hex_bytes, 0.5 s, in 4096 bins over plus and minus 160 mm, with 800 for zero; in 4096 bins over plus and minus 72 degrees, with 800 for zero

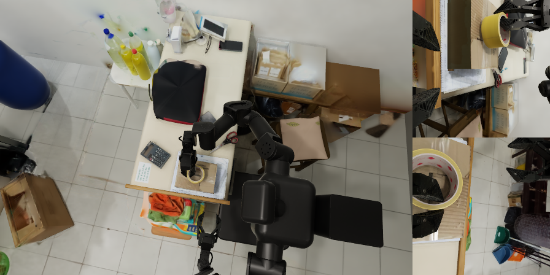R -91 1278 151, -4 82 -57, -100 0 7, 13. L 27 1309 -44, 14 47 87, 99 0 -17, 62. Camera 1415, 0 96 27, 100 0 0

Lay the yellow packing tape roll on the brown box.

7D6804834800800800FFF800800800800800800574
